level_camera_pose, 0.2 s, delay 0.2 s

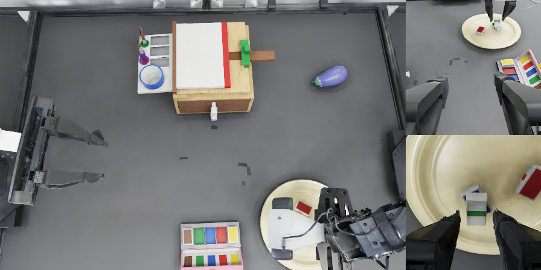R 213 641 6, 2 100 0, 7 -1 100, 30. L -160 464 111, 95 30 -7, -7 0 -100, 42. Camera 679, -1 95 30, 100 1 0
R553660252502600500507499600030 L460616278595530493493500400042

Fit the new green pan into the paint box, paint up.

R552661251500600500507500600030
